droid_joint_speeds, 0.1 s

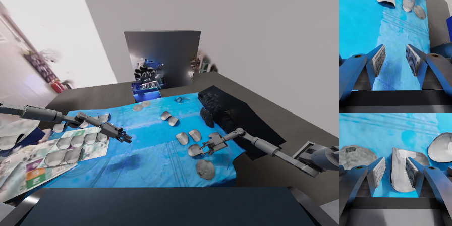R joints -82 65 72 -71 91 68 -113, 420 -278 87, -8 65 -76, 95 29 14, 37. L joints 23 34 21 -87 8 -35 -92, 446 301 232, -5 -67 -74, -86 -34 37, 37. Torso joints 257. Base. Camera 57 -2 869, 73 0 -68, 0 -100 0

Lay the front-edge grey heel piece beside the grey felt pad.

[-0.13, -0.44, 0.18, -0.50, 0.26, 0.21, 0.31, 0.52, 0.00, 0.00, 0.00, 0.00, 0.00, 0.00, 0.00, 0.52, 0.000, 0.000, 0.000, 0.00]
